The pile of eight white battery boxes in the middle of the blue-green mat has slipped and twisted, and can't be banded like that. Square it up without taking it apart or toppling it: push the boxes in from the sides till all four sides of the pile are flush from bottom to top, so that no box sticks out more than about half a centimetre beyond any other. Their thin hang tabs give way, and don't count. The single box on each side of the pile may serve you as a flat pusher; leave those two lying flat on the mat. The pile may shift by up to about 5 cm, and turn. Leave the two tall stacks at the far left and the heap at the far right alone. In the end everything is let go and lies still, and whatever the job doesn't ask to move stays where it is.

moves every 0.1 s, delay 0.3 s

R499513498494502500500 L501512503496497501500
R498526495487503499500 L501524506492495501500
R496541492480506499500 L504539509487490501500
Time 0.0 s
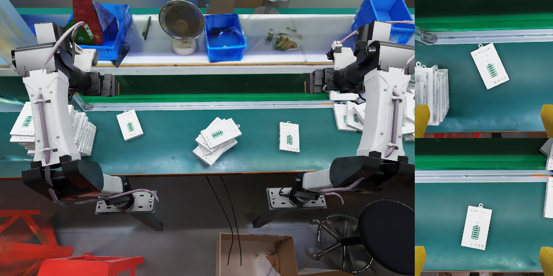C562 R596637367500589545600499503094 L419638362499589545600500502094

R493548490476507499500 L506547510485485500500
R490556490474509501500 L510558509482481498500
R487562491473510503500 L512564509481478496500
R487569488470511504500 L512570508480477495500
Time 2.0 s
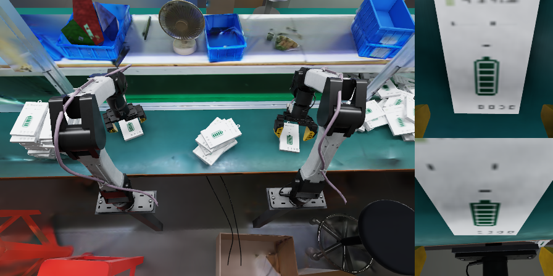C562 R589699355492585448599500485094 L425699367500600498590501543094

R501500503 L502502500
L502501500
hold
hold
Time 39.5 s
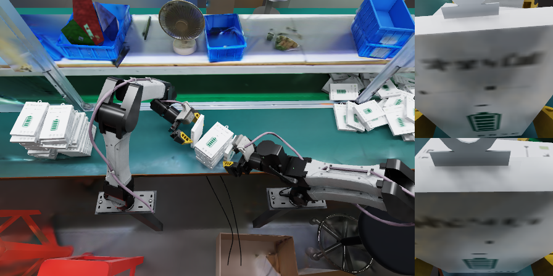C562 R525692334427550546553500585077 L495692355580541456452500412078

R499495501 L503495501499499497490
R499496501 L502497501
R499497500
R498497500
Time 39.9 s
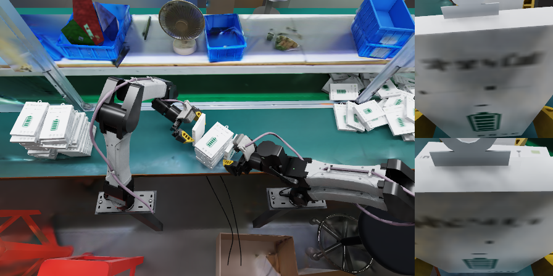C562 R525691335428549549556500583077 L497690355581538456451503413078

R498498500
R499498500
R499498500
R499498501
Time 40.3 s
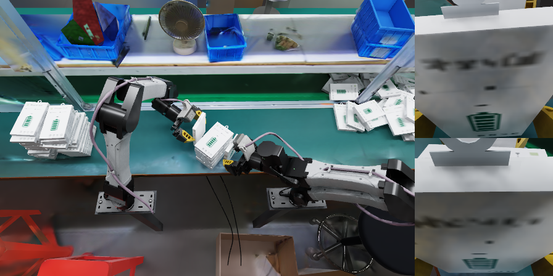C562 R525691335428548549556500583077 L498689355582537456452504413078

R498497501
R498497501
R498497501
R498498500
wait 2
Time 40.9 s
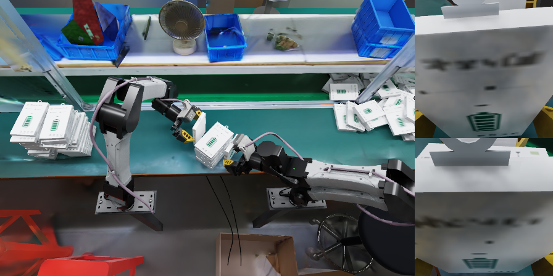C562 R525690335428549549556500583077 L498689355582537456452503413078

hold
hold
R497505500500498500490 L501507496500501501490
R495512500500497499490 L502514492499502501490
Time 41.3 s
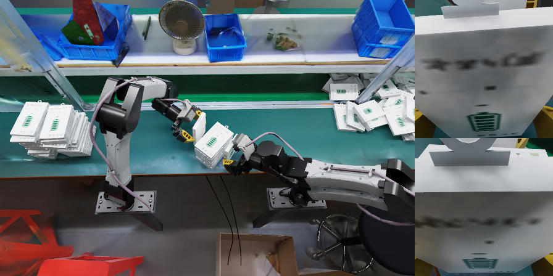C562 R525690335428549549556500583077 L498689355582537456452503412078

R496517500499497498490 L503515491498503501490
R499523498498498496490 L503514492498503501490
R503521498499499496490 L502510496
R506520498499500497490 L500507497
R508519498498500496490 L499505498
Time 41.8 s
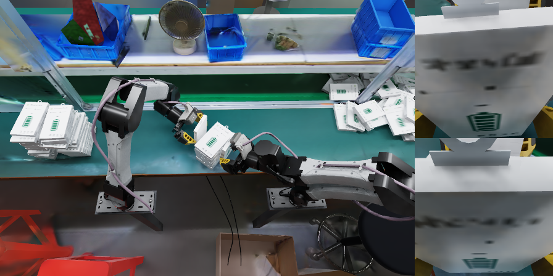C562 R522690336426546549555500583077 L499692354581537455450503413078

R509519498498501496490 L499504497
R509517497498501496490 L499503497
R509516497498500496490 L499503497
R510516496498500496490 L498503497
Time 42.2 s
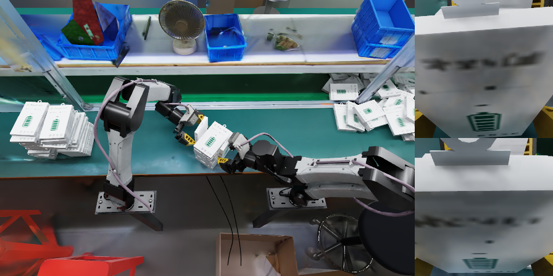C562 R520691337425545550556500583077 L499694354581537454450503414078

R510516496498500496490 L498502497
R509516496498500496490 L499502497
R507512497498500497490 L499501498
R504507498
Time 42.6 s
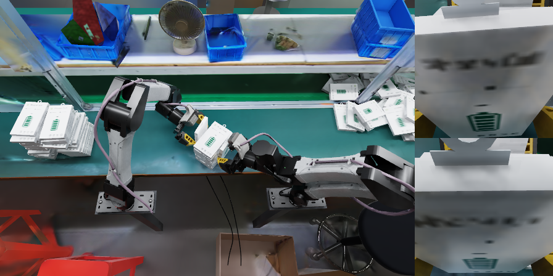C562 R520692337426545550556500583077 L499694354581537454449503414078

R502504499
R502502500
hold
hold
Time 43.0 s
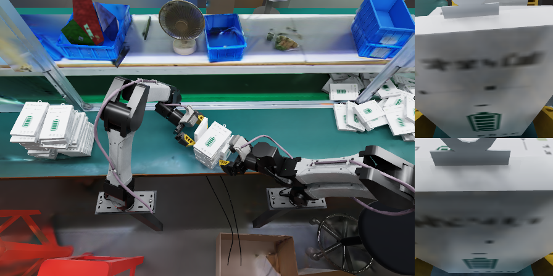C562 R522695336427548549556500583077 L499695354581537454449503414078

L504500494500502500490
L508499489499503500490
L513498483499506499490
L516496482499507498490
L516495483500506498490
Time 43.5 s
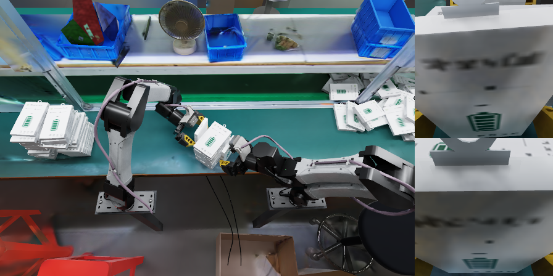C562 R522695336427548549556500583077 L500695352580537452448503415078

L516495484499506497490
R497494501501500502490 L514494487499504497490
R495489503502500503490 L514492488498503496490
R493484505503501505490 L515491487497503496490
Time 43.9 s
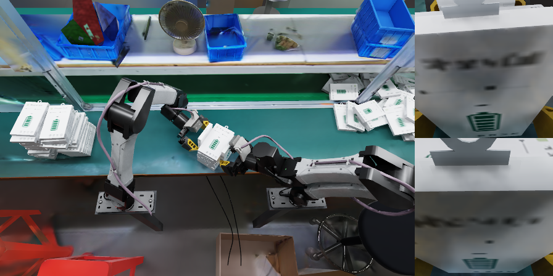C562 R522696336427548549556500583077 L503695348577537447442503418078

R490478507504501506490 L517489485497503495490
R488470508505501509490 L518485484496503494490
R485461509506501511490 L519481483496503493490
R483456511507501512490 L521477483496503491490
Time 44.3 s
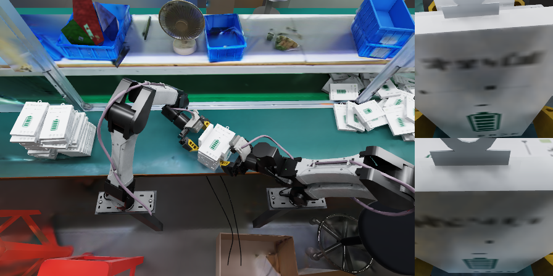C562 R523696336427548548555500583077 L504695347576537447442503419078

R481451512508501514490 L521474484496503490490
R480448513508501515490 L521472485496503490490
R479446513508501515490 L522470484496503489490
R479447513509501515490 L523471485497503489490
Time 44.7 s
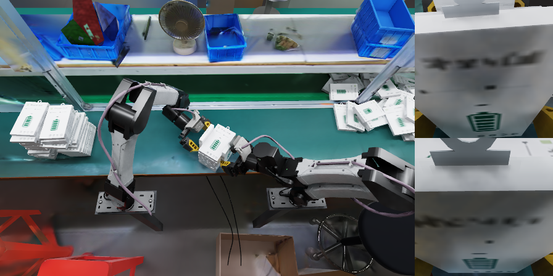C562 R523695336427549548555500583077 L504695347576536446442502419078

R479447514509501515490 L523472486498503489490
R479448514508501515490 L523473486498503489490
R479448514508501515490 L523473486498503489490
R479448514508501515490 L522473486498503489490
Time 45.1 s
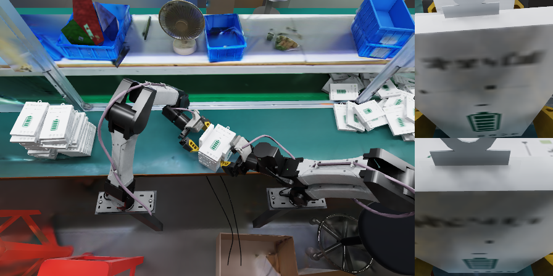C562 R523695336427548548555500584077 L504694346576535446442500419078

R479448514509502515490 L522473486498503489490
R479448514509502515490 L523473486498503489490
R479448514508501514490 L523473486498503489490
R483460510506501511490 L517478494500502490490
R487471506505501508490 L511483502502500491490
R493483503503501505490 L506489506503500494490
R500495500501502502490 L501495510503499497490
R502491503501504503490 L497495510503499498490
R504488505502505504490 L492496510503498500490
R505486504501505503490 L488494509504496501490
R506484503500505502490 L484493510505494501490
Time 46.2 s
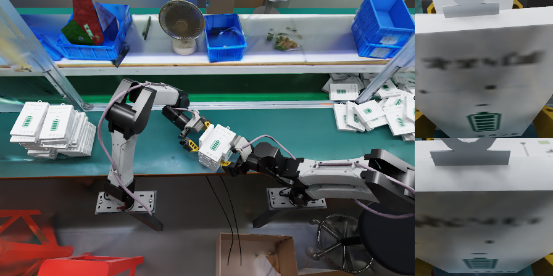C562 R523694336427548548555500583077 L504694346576535445441501419078

R514483507497510498490 L474485506508486505490
R519478512494516495490 L467475504511479508490
R520470516491520494490 L459470501508471516490
R520464518488522494490 L454474500502465522490
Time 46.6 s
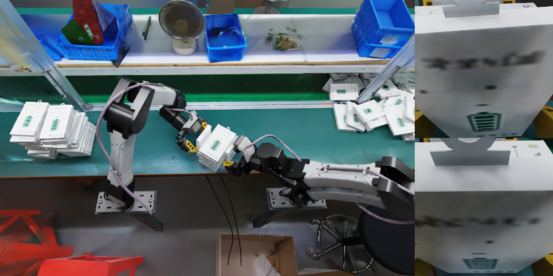C562 R527694335429551549557500582077 L501696346577537448444502417078

R524466523485525492490 L452479505500460528490
R527469527483527491490 L451481513501457531490
R529476530481526489490 L450486519500456533490
R531483529479524488490 L446493521498455534490
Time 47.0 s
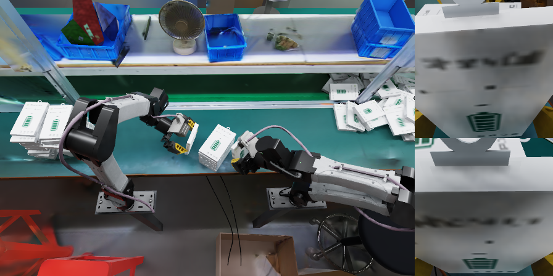C562 R536692336449570550569500572077 L488687344581554475466508406078

R531489527477523490490 L441507521492454536490
R532494526475522493490 L438513524490454537490
R535500526475522495490 L434512529491455536490
R537505526474521496490 L432508533492456535490
